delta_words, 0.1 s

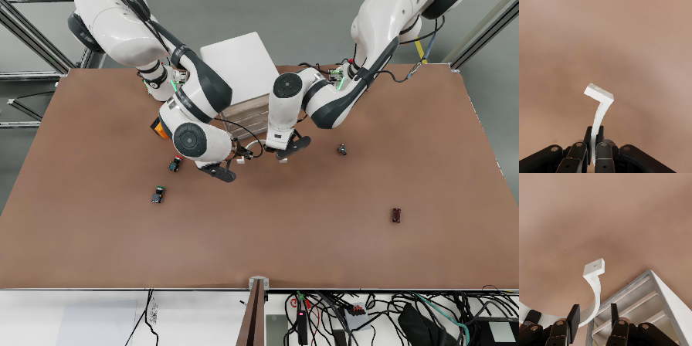R -83 674 334, 18 91 38, -91 0 42, 38. L 62 733 363, 0 100 0, -88 0 -48, 8. Camera 938, -2 94 34, 100 2 0

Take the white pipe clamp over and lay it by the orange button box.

R right 1 away 1 tipaway 0 close 1 L down 1 tipaway 0 close 8
